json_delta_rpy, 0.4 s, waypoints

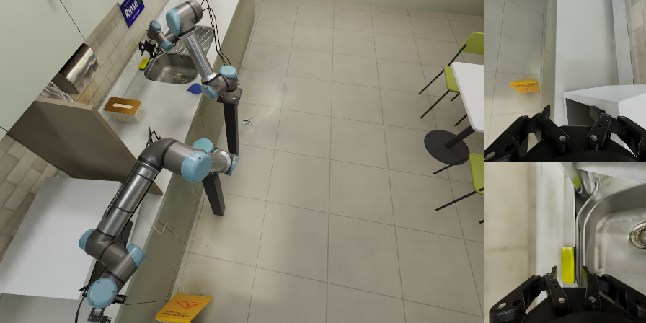R 714 -497 82, 53 1 -85, -85 -1 -53, 58. L 168 1055 227, 39 13 -91, 92 1 40, 88. Camera -353 928 1293, 10 -47 -87, -98 -21 0

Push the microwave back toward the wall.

{"right": {"position": {"x": 0.0, "y": -0.1, "z": -0.1}, "rotation": {"roll": 0.0, "pitch": 0.0, "yaw": -0.1}}, "left": {"position": {"x": -8.7, "y": 8.1, "z": -59.9}, "rotation": {"roll": 1.4, "pitch": 7.3, "yaw": 2.1}}}
